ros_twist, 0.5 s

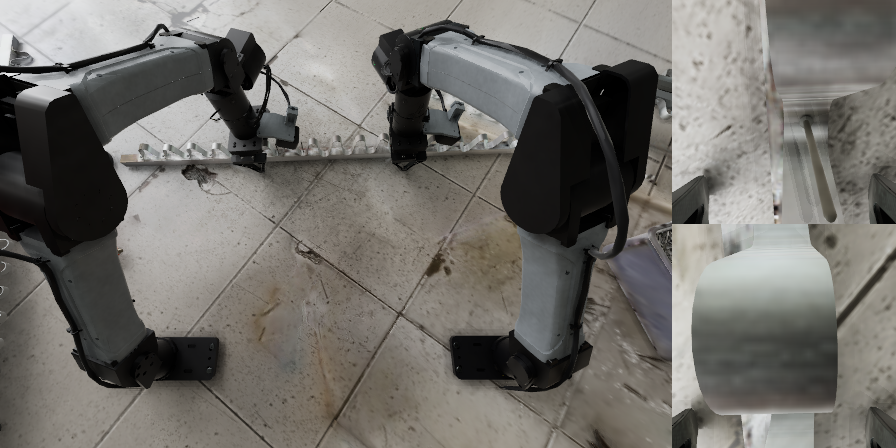R 416 -155 16, 0 -12 -99, -100 -2 0, 77. L 415 160 16, -1 -7 -100, -100 -1 1, 75. Camera 79 -11 547, 30 1 -95, 0 -100 -1

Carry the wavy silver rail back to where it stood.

right_twist: {linear: {x: -0.002, y: -0.003, z: 0.182}, angular: {x: -0.04, y: -0.02, z: 0.72}}
right_gripper: {position: 0.078}
left_twist: {linear: {x: 0.002, y: 0.010, z: 0.185}, angular: {x: -0.05, y: -0.01, z: 0.69}}
left_gripper: {position: 0.078}
